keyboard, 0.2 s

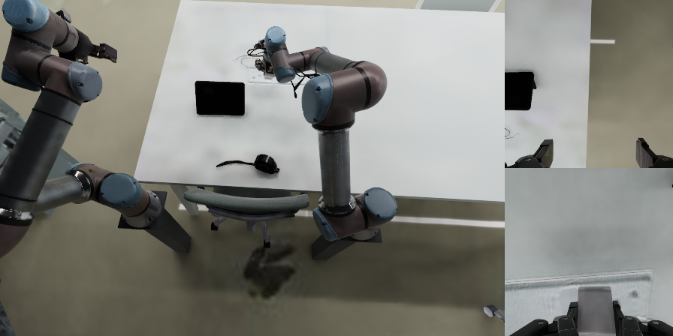R 80 1012 994, -2 94 35, -99 -6 11, 38. L -489 669 714, 1 87 49, -100 -1 3, 87. Camera 1092, 0 90 43, 100 0 0

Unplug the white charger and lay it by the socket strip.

R> a11 f4 s13 k11 e2 j2 x38
